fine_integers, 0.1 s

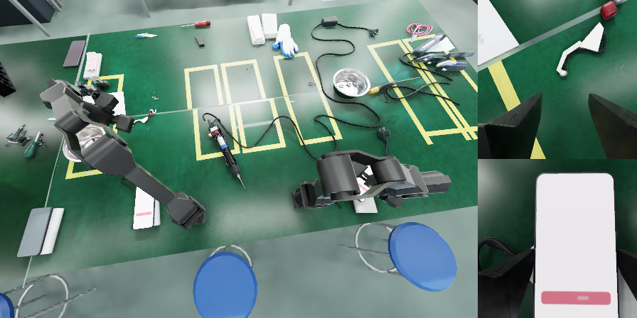R 28 -446 40, 26 -33 -91, -79 -61 -1, 68. L 410 476 67, 31 -5 -95, -43 -90 -10, 40. Camera -39 39 659, 34 -4 -94, -15 -99 -1
2773,-44552,3965,25966,-12814,5824,6781,40989,47623,6683,-29952,7057,-4975,4040

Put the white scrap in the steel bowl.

2801,-44643,5719,26006,-12708,5915,2783,42190,45092,5931,-29634,12007,-5130,3993
